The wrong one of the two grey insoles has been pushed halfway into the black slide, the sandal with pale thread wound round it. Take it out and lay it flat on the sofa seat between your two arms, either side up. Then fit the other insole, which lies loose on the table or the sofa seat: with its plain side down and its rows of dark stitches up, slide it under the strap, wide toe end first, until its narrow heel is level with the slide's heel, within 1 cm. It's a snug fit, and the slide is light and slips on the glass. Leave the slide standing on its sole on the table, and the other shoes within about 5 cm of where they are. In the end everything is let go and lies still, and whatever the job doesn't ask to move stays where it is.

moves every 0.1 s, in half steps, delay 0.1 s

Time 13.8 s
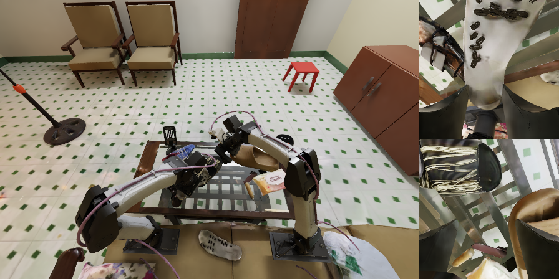C550 R520676373460590519550503587084 L469680327497596526584517449046

R467494564502496510500 L502510498
R474492538502496510500 L499508496
R480490515501494508500 L499508496
R483488505501494506500 L499508496
R486490500501494506500 L499508496
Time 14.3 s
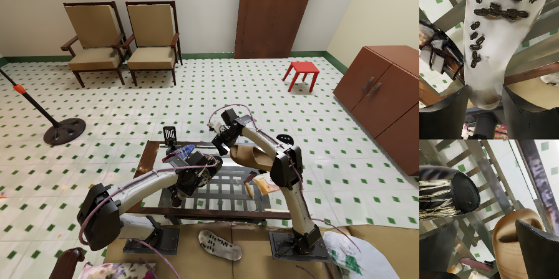C550 R517677384458589521551504586084 L469681328497596526584516448046

R486494500501496504500 L499508496
R488496500499496504500 L497506496
R488496500499496504500 L497506496
R490496498499496504500 L497504496
R491498497 L495504497
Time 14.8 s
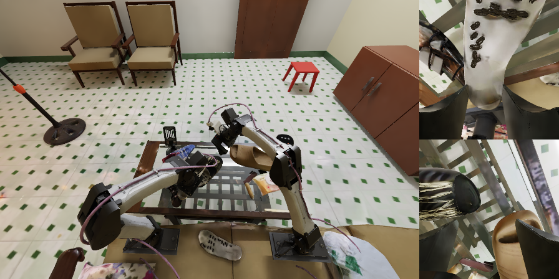C550 R516676384457588520550504587084 L469681328498597526584516448046

R494498499 L495504497
R496498501 L497504496
L497504496
L495504497
L495504497
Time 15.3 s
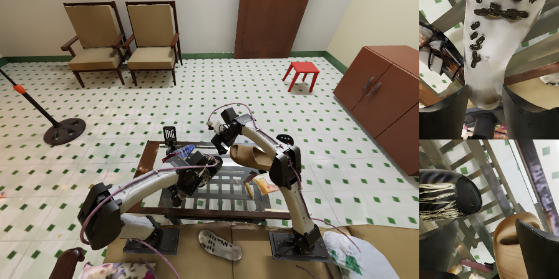C550 R515676384456588520549505587084 L469681328498597526584516448046

hold
hold
hold
hold
R500504500502500500460
R498508500502500500460
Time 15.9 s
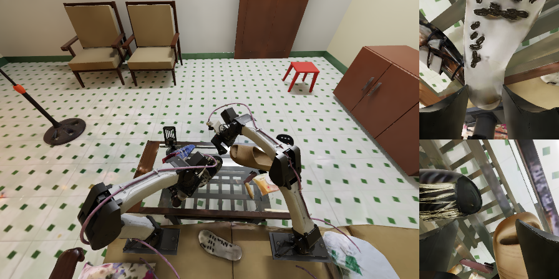C550 R515676384456588520549505587066 L469682327497597525584516448046

R498518500500500500460
R500528498498498498460
R499538496498498498464 L502500502
R499546496498498498486 L503500504
R499558494495498497500 L508504511
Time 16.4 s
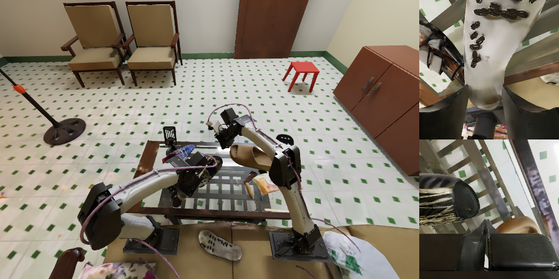C550 R514678386455586522549504587000 L469682327497597525584516448046

R497560494495498497500 L511508517
R493572495 L516512524
R493586493493500497500 L521510531
R491582483493500495500 L524508539
R488572476493500495500 L527502544
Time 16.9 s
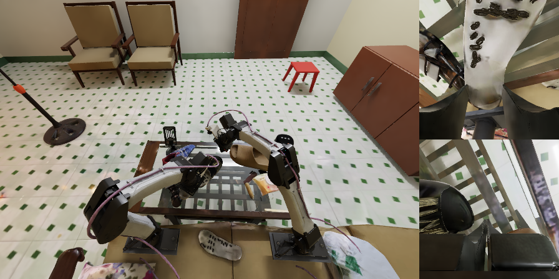C550 R513688388454586522548503588000 L471685329496597524583516447046

R488550474495500497500 L528498550
R488534474 L530496552
R495524479 L531494554504496497490
R498514484 L533494554506496497490
R500510488 L530496552505498495490
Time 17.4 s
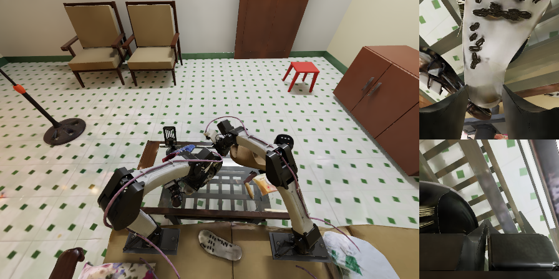C550 R511695385455587520547504588000 L476687336496597523583516447046

R500510488 L530496552505498495490
R500510488 L532496552507496495490
R500510488 L534498551509496493490
R500506490 L538498549511492492490
R499498494 L540498547511490492490
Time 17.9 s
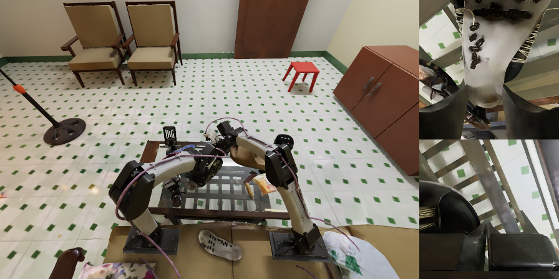C550 R512697385455587519547505588000 L479688342495597524583517448046

R499496494 L545496544511484490490
R497492494 L549496539511480490490
R497490496 L546494533511480490490
R495490497 L541492530511482490490
R496488499 L534490525511486492490
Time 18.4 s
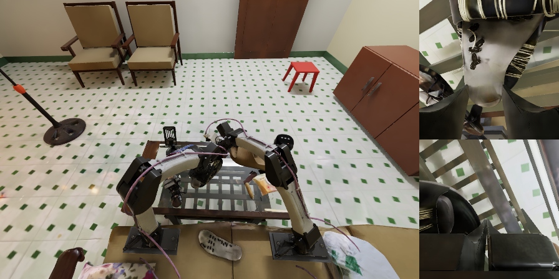C550 R512698384457588520549504587000 L482690345494597525587517454046

R496488499 L530490524509490493490
R498488498 L528490524509494493490
R498488498 L526488524509494493490
R498490500 L524488523509496493490
R498492500 L524488523507496495490
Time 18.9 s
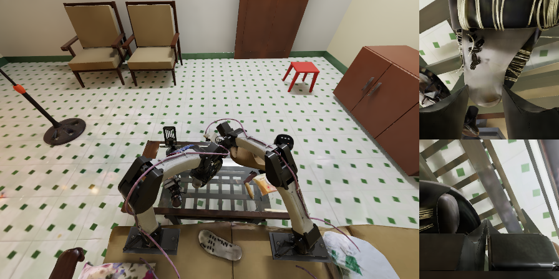C550 R512698384457588520549504587000 L484690346494596526589517457046

R498494500 L519488517507496495490
R498496500 L514488514506498497490
L509490509
L507492507
L503494504
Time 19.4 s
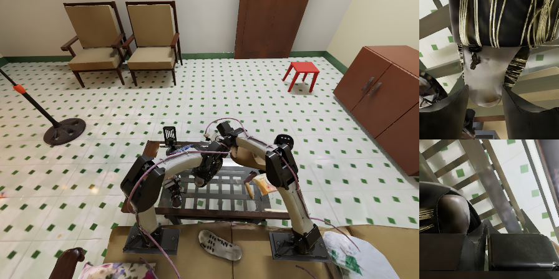C550 R512696384456588520549504587000 L486689348496596528590516459046

L500496502
hold
hold
hold
L498498500502500500522
L498498500500500500522
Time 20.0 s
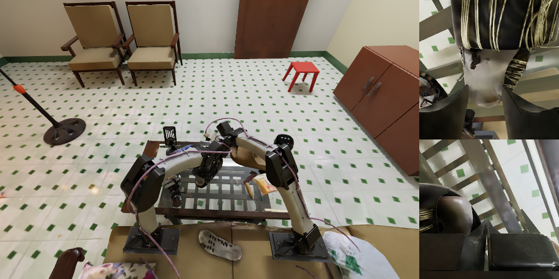C550 R512696384456588520548504587000 L487689348496596529590516459047

L498500498500500500519
L493502493
L491504491
L493504491
L493504491
L493504491
R502500502 L493504491
R505494505 L493498491
R507488507 L493492493
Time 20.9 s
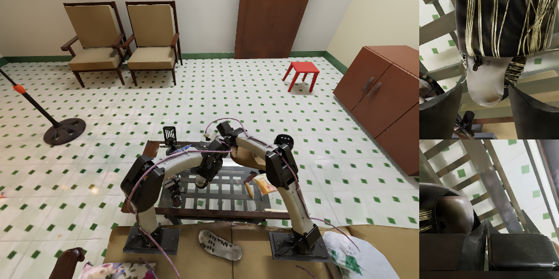C550 R511696384456588519548505587000 L488688349497595530590516460067

R512470512 L495472495502500498500
R515452518 L500452498505502493500
R523426519 L506428499521504479500
R527402518507500503500 L512414500533506467500
R531386516511500504500 L511414492542510457500
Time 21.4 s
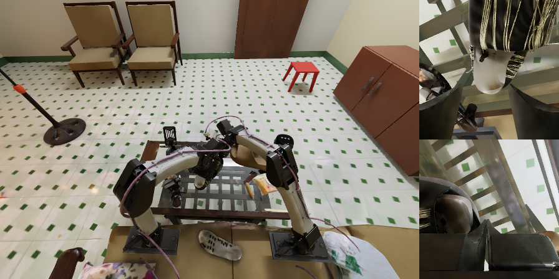C550 R513692380458590514548508587000 L486681348502594535591513461067

R532370523515500508500 L507424483544514455500
R532386523515500508500 L505454479533514467500
R529412528515500506500 L505472481521512479500
R526448526512502502500 L506498487507510493500
R522472525510502500500 L507512491500508498500
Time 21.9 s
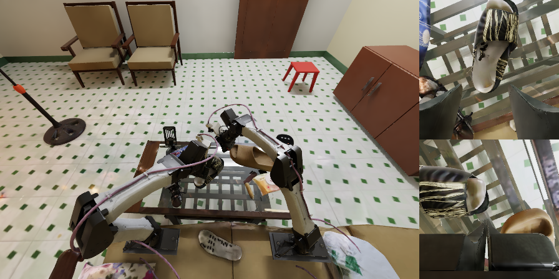C550 R516675380456588515547508588000 L487665347527575560591500459067

R522478523508502501500 L507514495498508500500
R522478523508502501500 L507512495498508500500
R520478523510502500500 L508508497500508500500
R520480525510502500500 L508508497498506500500
R517480522508502501500 L505506495
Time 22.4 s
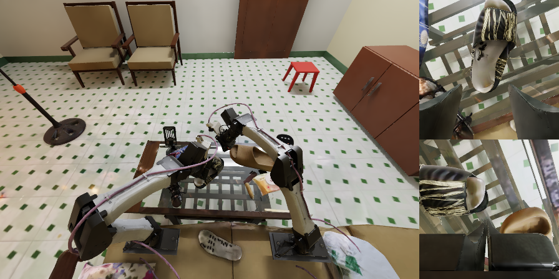C550 R516674380456588515547508588000 L488666347528575560591499458067

R513482516508502501500 L504506497
R505486509506500501500 L502504498
R501494504 L500504500
hold
R502508502
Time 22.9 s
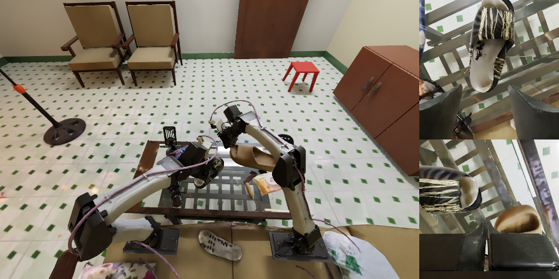C550 R518671382455587519547506588000 L488666346530575559590499456067

R502508502
R502508500
R502508498
R502508498
R502508498
R502508498
R502508498
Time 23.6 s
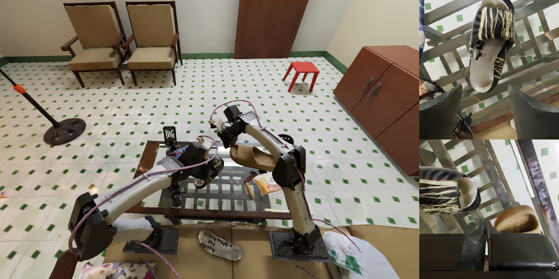C550 R518671383455587519547505588000 L488666346529575559590499456067

R502508498
R502508498
R502506498
hold
hold
hold
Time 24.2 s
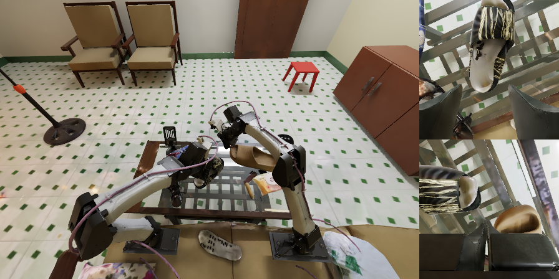C550 R518672382455587519547505588000 L488667346529576559590499456067

hold
hold
hold
hold
hold
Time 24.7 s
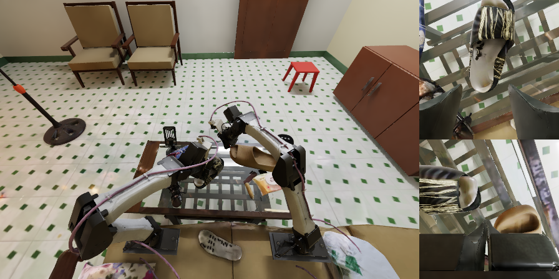C550 R518672382455587519547505588000 L488667346529576559590499456067

done
